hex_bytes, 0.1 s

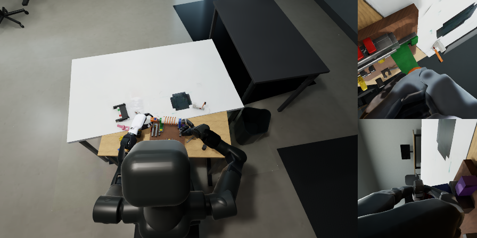R 46 1028 543, -42 7 90, 1 100 -7, 12, tips -22 111 162, -23 144 179, -27 98 112, -46 102 113, -63 103 107. L -158 1029 546, 88 41 24, 1 -52 85, 29, tips 47 108 158, 49 161 162, 42 111 102, 62 113 95, 77 117 89. Camera 1125, 1 88 47, 100 -2 0

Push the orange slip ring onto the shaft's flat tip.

800800800800800800FFF8008008008008008008008008008008008008008008007EA7FC8008257FE7B4FFF800800800800800800800800800800800800800800800
